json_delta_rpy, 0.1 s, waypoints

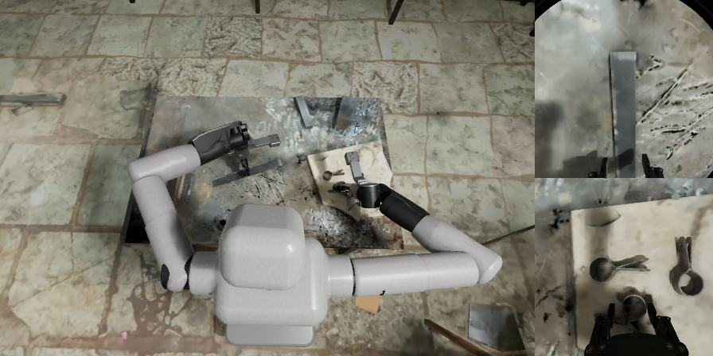R 378 -288 48, 44 11 -89, 15 -99 -5, 47. L 452 121 52, 0 0 -100, -93 -36 -1, 51. Camera -44 -2 1134, 38 2 -92, 3 -100 -1

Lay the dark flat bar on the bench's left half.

{"right": {"position": {"x": 3.0, "y": -1.7, "z": 31.0}, "rotation": {"roll": -0.2, "pitch": -1.1, "yaw": -0.1}, "grip": 0.68}, "left": {"position": {"x": -2.4, "y": -0.8, "z": -29.2}, "rotation": {"roll": -0.4, "pitch": 0.5, "yaw": 0.2}, "grip": 0.74}}
